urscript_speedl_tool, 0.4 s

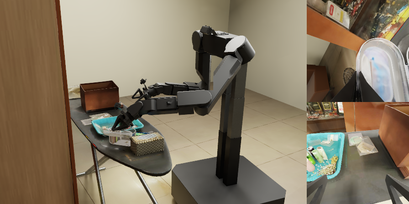R -113 716 2008, -88 36 -30, -32 2 95, 99. L -196 699 1522, -77 54 -34, 16 68 71, 4. Camera 823, 0 34 94, 100 0 0

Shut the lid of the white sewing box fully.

speedl(in_tool([0.000, 0.000, 0.000, 0.00, 0.00, 0.00]), a=5) # right
rq_move(2) # right
speedl(in_tool([0.036, 0.000, -0.040, 0.53, 0.01, 0.49]), a=5) # left
rq_move(255) # left
